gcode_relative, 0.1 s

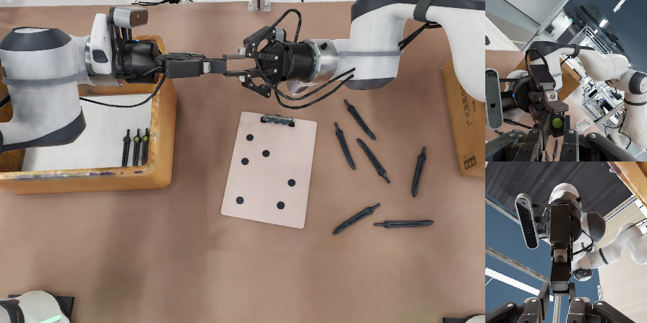R 493 42 353, -36 83 42, -71 4 -70, 27. L 491 62 355, 2 -100 -9, -71 -8 70, 20. Camera 134 -24 853, 33 7 -94, 4 -100 -6

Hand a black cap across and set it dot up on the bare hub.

T1 G91 G1 X0.8 Y-1.7 Z-0.8 A0.2 B-0.1 C-0.1 S37.9
T2 G91 G1 X-0.2 Y2.4 Z0.3 A0.0 B0.0 C0.0 S0.3
